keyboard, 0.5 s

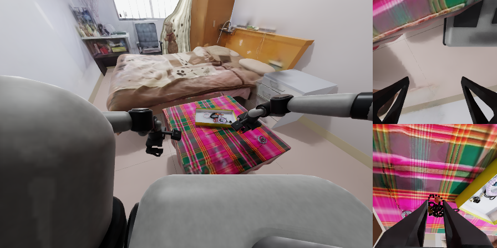R 333 465 386, 2 100 6, -45 -5 89, 26. L -125 454 266, 1 100 -4, 2 -4 -100, 89. Base. Camera 535, 1 73 68, 100 -1 0

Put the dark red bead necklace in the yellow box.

R> a13 r3 w120 i9 e10 x26 L> x1
